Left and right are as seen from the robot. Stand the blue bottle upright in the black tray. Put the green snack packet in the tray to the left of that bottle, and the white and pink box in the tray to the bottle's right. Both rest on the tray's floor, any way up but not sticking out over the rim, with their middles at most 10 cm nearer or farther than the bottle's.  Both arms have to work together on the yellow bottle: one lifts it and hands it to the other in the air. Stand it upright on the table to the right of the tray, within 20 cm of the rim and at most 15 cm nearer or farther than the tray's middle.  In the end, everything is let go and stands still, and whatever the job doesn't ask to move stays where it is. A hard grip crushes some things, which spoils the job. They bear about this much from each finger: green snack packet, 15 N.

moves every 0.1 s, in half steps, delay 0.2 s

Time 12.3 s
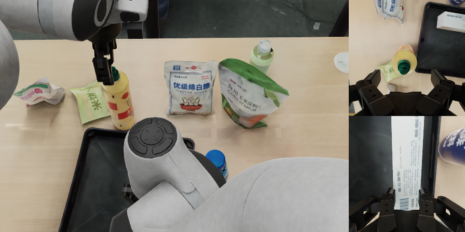C561 R488703306498600498599501488034e544559247 L463663370500600499502499400085e440562259

R514522499504502496490
R514518499506502496490
R514516499506502496490
R514514497504502496490
R512514497
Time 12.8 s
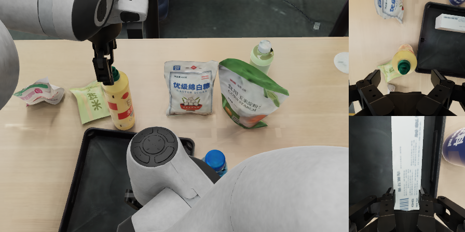C561 R488708306499600498599501489034e542561251 L463663370500600499502499400085e440562259

R512514497
R510510498
R512506499
R512504497
R512502497
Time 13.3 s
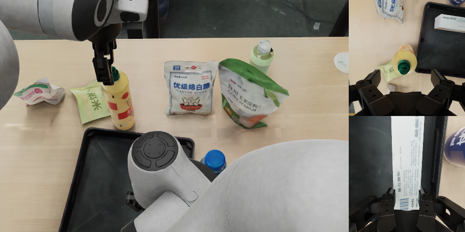C561 R489711306499600498599501489034e541562253 L463663370500600499502499400085e440562259

R512502497
R512502497
R510502496
R508500494
R508500494
